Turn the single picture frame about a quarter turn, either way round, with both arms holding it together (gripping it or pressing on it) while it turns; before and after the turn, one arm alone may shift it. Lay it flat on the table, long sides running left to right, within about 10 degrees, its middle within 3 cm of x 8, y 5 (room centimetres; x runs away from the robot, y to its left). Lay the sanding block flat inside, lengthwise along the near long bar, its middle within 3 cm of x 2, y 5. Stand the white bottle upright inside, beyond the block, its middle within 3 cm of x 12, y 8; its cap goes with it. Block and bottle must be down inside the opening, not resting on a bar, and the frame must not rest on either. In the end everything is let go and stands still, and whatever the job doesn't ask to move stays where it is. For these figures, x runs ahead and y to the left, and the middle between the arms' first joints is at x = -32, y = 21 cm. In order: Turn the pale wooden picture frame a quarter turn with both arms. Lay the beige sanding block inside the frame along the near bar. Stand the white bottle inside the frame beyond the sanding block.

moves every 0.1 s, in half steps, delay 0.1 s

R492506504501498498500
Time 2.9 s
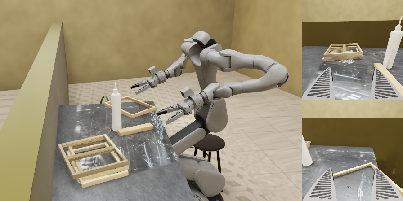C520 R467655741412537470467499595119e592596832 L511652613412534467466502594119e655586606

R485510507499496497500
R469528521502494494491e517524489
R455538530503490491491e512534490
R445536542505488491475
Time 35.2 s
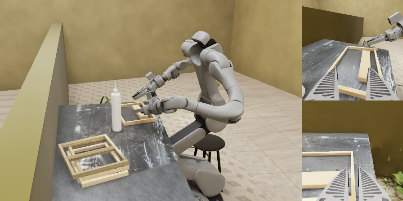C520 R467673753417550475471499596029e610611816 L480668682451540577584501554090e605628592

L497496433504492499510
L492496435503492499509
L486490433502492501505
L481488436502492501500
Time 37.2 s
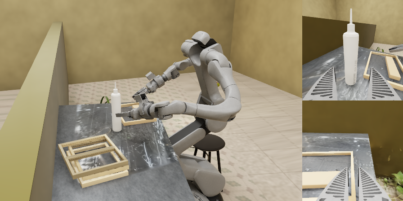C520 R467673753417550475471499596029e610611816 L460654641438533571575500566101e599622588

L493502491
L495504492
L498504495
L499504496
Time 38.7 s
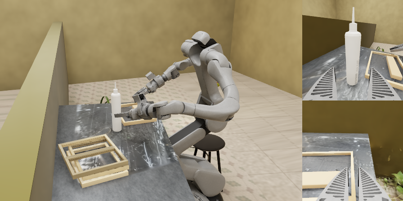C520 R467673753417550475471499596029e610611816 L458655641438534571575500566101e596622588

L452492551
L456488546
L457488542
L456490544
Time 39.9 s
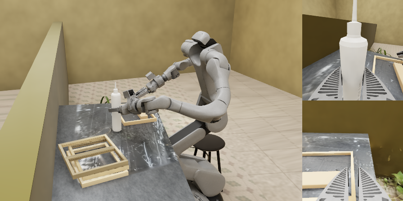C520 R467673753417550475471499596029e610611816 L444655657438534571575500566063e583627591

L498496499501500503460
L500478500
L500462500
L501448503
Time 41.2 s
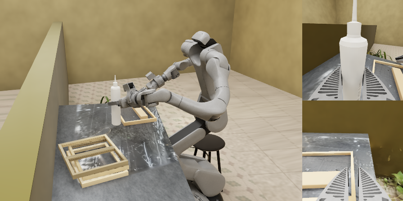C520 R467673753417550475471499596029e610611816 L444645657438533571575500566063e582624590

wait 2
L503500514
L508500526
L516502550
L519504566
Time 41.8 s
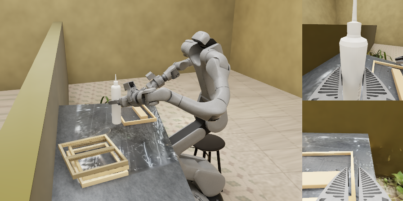C520 R467673753417550475471499596029e610611816 L445644660437533571575501566063e582625590

L518504557
L519504558
L520504567
L523504578
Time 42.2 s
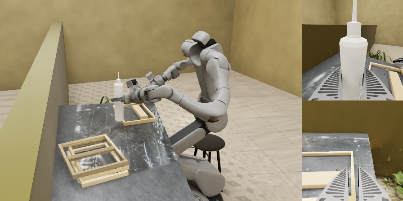C520 R467673753417550475471499596029e610611816 L448644672437533570575501567063e583629592

L515504552
L516502550
L516502561
L523502577
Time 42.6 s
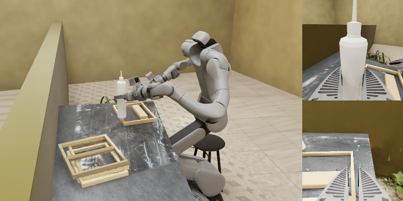C520 R467673753417550475471500596029e610611816 L451644683437533570575501566063e582632595

L516500550
L516500550
L516504561
L521502576
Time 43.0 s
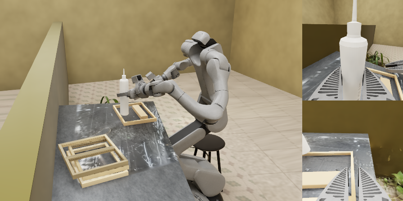C520 R467673753417550475471500596029e610611816 L454644695437533571575500566063e579636598

L513500547
L507520532
L506546530498500499490
L505544521
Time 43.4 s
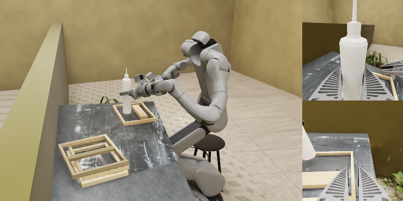C520 R467673753417550475471499596029e610611816 L457648705438534571575500566063e578640602

L497534503
L497524497
L501516498
L499506497500500500522
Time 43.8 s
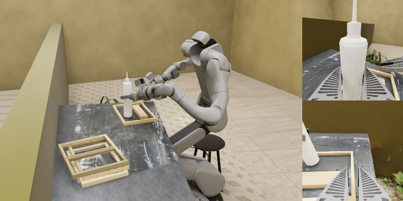C520 R467673753417550475471499596029e610611816 L457653707438534571575500566063e579641602

L498504499500500500522
L498502499500500500520
L498502499500500500505
hold
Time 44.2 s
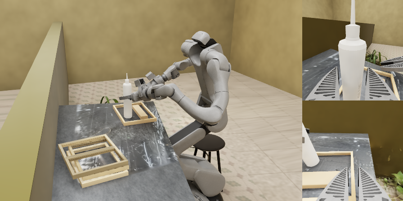C520 R467673753417550475471499596029e610611816 L457654707438534571575500566083e579641602

hold
hold
L500502500
L503502499
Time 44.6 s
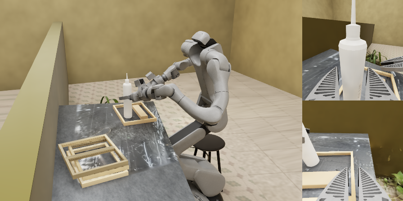C520 R467673753417550475471499596029e610611816 L457654706438534571575500566083e580641602

L521492478500500500515
L537482458500500500515
L539488467500502500508
L537490475
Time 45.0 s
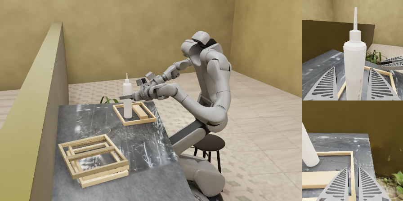C520 R467673753417550475471499596029e610611816 L460651701437533571575501566097e585640600

L532484477
L528488480
L524494485
L521496489
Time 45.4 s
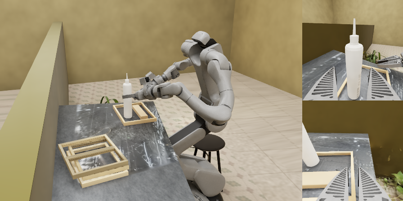C520 R467673753417550475471499596029e610611816 L465647695437533571575501566097e591637597

L517498493
L518492492
L521482489
L515490495
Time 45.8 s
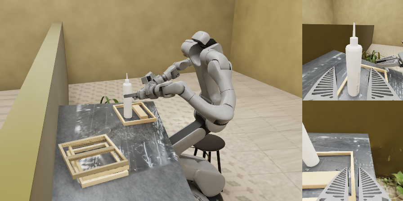C520 R467673753417550475471499596029e610611816 L468645692437533571575501566097e594636596

L510502502
L507504505
L507502505
L505502504
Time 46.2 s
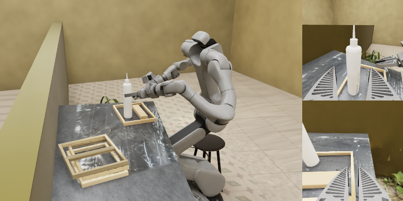C520 R467673753417550475471499596029e610611816 L468644692438533571575501566097e595635596

L505502504
L504502501
hold
hold
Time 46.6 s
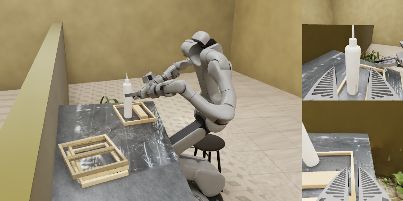C520 R467673753417550475471500596029e610611816 L469644692438533571576501566097e595635596

hold
hold
hold
hold
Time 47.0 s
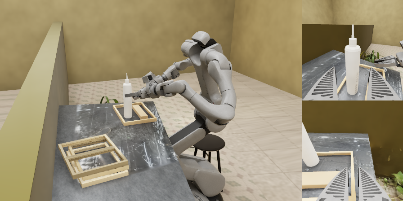C520 R467673753417550475471499596029e610611816 L469644692438533571576500566097e595635596

hold
hold
hold
hold
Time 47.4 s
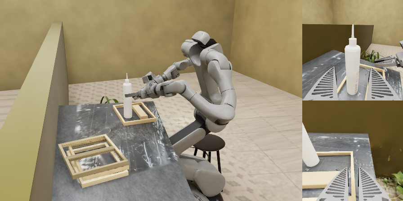C520 R467673753417550475471499596029e610611816 L469644692438533571576500566097e595635596

hold
hold
hold
hold
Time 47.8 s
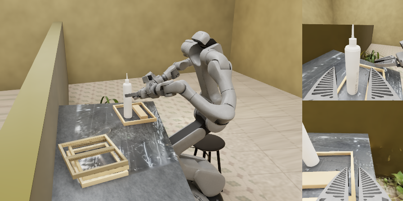C520 R467673753417550475471499596029e610611816 L469644692438533571576500566097e595635596

done
